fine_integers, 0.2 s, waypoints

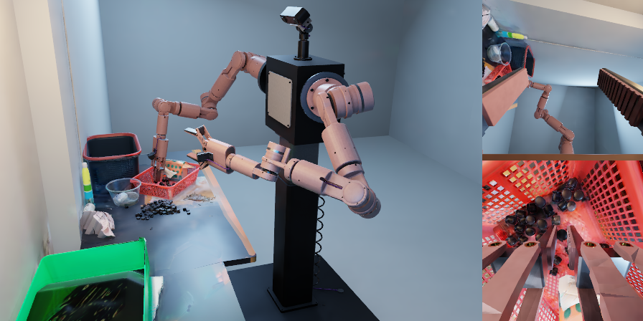R 509 -420 64, 17 6 -98, 34 -94 0, 13. L 472 175 414, 50 -86 8, 8 14 99, 80. Base. Camera 731 1533 852, -29 -89 -34, -95 31 0
50919,-41992,6361,-30565,-5359,-2727,1269,47228,17508,41357,14129,4892,3118,8021,0,0,0

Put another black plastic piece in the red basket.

51102,-41935,5123,-30576,-5354,-2739,640,47228,17500,41356,14126,4888,3124,8122,0,1,-1
